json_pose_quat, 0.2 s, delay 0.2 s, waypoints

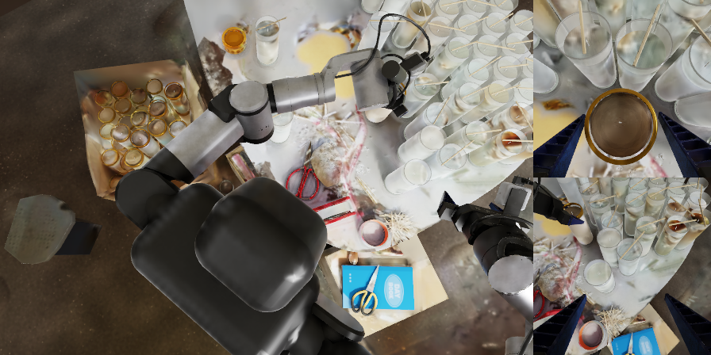R 429 -323 293, 65 28 -70, 40 -92 0, 102. L 634 -47 150, 58 -23 -78, -38 -93 0, 94. Camera 60 -39 1023, 17 14 -98, 62 -79 0
{"right": {"position": [0.429, -0.323, 0.293], "rotation": [0.077, -0.904, -0.186, -0.378], "gripper": 0.102}, "left": {"position": [0.634, -0.047, 0.150], "rotation": [0.063, 0.926, -0.181, 0.326], "gripper": 0.094}}

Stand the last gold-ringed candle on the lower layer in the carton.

{"right": {"position": [0.429, -0.324, 0.293], "rotation": [0.078, -0.902, -0.191, -0.379], "gripper": 0.103}, "left": {"position": [0.634, -0.046, 0.151], "rotation": [0.062, 0.926, -0.179, 0.327], "gripper": 0.026}}
